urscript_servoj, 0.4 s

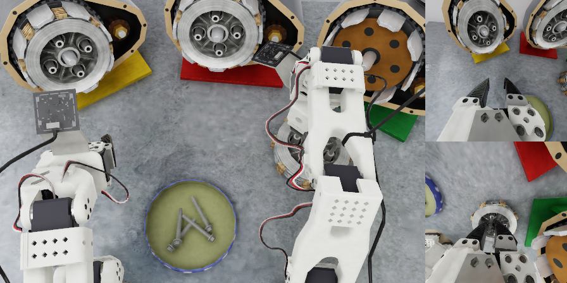R joints 0 31 -27 88 -32, 248 -136 56, 0 0 -100, 78 -62 0, 5. L joints -14 -65 58 50 -88, 181 138 120, 74 9 -67, 13 -99 2, 27. Camera -23 -2 567, 42 -1 -91, 2 -100 1
servoj([0.0048, 0.5454, -0.4687, 1.5316, -0.5611]) # right
rq_move(244) # right
servoj([-0.2435, -1.1300, 1.0197, 0.8694, -1.5294]) # left
rq_move(195) # left

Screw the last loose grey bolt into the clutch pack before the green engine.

servoj([0.0193, 0.5279, -0.4464, 1.5145, -0.5905]) # right
rq_move(253) # right
rq_move(192) # left
